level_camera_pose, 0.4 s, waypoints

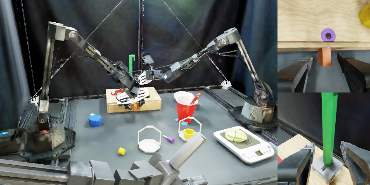R -34 387 1127, -80 18 57, 58 0 81, 37. L -12 480 959, 9 74 67, 96 -25 15, 35. Camera 525, 0 39 92, 100 -1 0
R492597532420518557558500581037 L497620490509574567596475515035

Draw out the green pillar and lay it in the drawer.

R492597532420518557558500581004 L497620490509574567596475515036
